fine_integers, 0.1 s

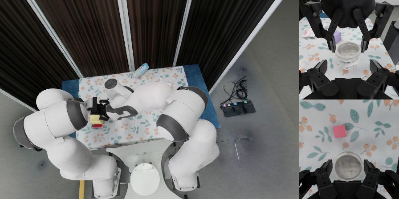R 378 130 145, 0 0 -100, -100 -6 0, 61. L 374 182 142, 5 -87 -50, -100 -6 1, 85. Camera -92 -37 1173, 46 -3 -89, -8 -100 -1
37792,13014,14469,-22892,21509,-22,6138,37375,18247,14164,16350,-15372,9442,8497

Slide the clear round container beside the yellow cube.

37776,12996,14492,-22881,21530,-33,2141,37460,17680,13821,16344,-15366,9442,8500
